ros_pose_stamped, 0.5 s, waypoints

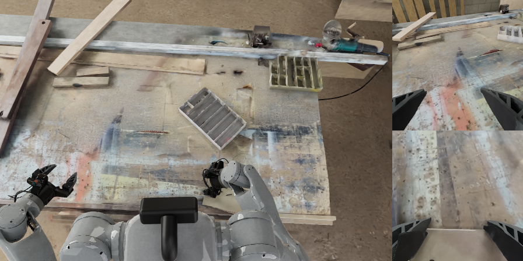R 249 -121 12, 13 43 -89, 96 -27 0, 79. L 258 412 177, 77 -28 -57, -36 -93 -3, 79. Camera -27 -46 1275, 37 -2 -93, -2 -100 2
right_pose: {position: {x: 0.2494, y: -0.1209, z: 0.0118}, orientation: {x: -0.777, y: -0.586, z: -0.184, w: 0.137}}
right_gripper: {position: 0.0788}
left_pose: {position: {x: 0.2584, y: 0.4122, z: 0.1766}, orientation: {x: 0.870, y: -0.169, z: 0.458, w: 0.072}}
left_gripper: {position: 0.0788}

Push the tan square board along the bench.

right_pose: {position: {x: 0.2481, y: -0.1249, z: 0.0106}, orientation: {x: -0.777, y: -0.586, z: -0.183, w: 0.137}}
